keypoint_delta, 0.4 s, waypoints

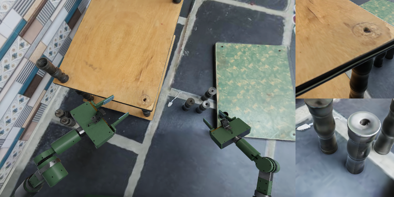R 301 809 141, -37 57 73, 89 0 45, 86. L -139 593 147, 69 34 63, 67 1 -74, 86. Base. Camera 1009, -4 96 29, 100 4 0

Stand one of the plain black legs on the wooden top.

R500500500 B513500500
